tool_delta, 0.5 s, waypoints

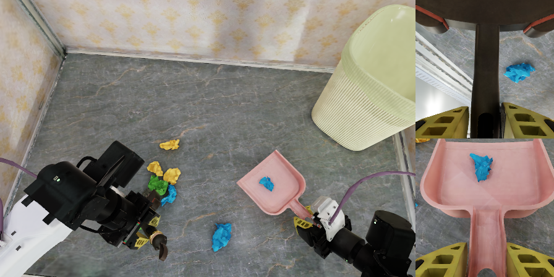R 227 662 79, -52 61 59, 76 2 65, 25. L -122 597 38, 37 90 -22, 56 -3 82, 23. Camera 757, 0 92 39, 100 0 0

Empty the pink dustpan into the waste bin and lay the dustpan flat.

R504501499501502499475 L437501521500490502477
